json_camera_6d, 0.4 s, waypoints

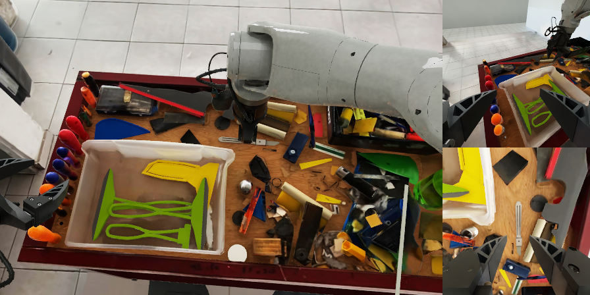R 67 -42 762, 0 43 90, 9 -90 43, 43. L -304 47 557, 40 -37 84, 87 43 -23, 90. Camera 745, 0 -43 -90
{"right": {"position": [0.067, -0.042, 0.762], "rotation": [-0.996, -0.080, 0.041, 0.090, -0.898, 0.430], "gripper": 0.043}, "left": {"position": [-0.304, 0.047, 0.557], "rotation": [0.271, -0.827, -0.493, 0.874, 0.426, -0.233], "gripper": 0.090}}

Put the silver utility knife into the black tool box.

{"right": {"position": [0.066, -0.017, 0.818], "rotation": [-0.996, -0.079, 0.041, 0.089, -0.902, 0.423], "gripper": 0.027}, "left": {"position": [-0.304, 0.047, 0.557], "rotation": [0.271, -0.827, -0.493, 0.874, 0.426, -0.233], "gripper": 0.090}}
